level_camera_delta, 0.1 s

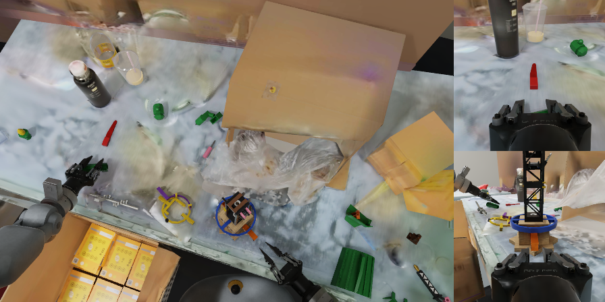R 114 1103 94, -65 25 72, 74 1 67, 23. L -437 1129 384, 21 55 81, 97 -2 -24, 39. Camera 1158, 0 94 34, 100 0 0

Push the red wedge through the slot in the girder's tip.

R500500500500500500501 L501500501500500500498
